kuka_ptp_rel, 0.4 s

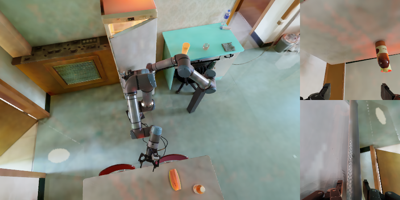R joints 150 -40 72 -181 -99 6, 397 405 178, 57 65 -50, -76 65 0, 40. L joints 255 -90 124 -182 -112 14, -577 569 326, -66 57 -49, -66 -75 0, 88. Camera -668 588 1579, 42 -20 -88, -43 -90 0

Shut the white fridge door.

R: PTP_REL {A1 -0.51, A2 2.31, A3 -4.39, A4 2.14, A5 -1.99, A6 1.03}
R: GRIP(40.1)
L: PTP_REL {A1 -1.76, A2 -0.94, A3 0.25, A4 0.84, A5 1.07, A6 -0.78}
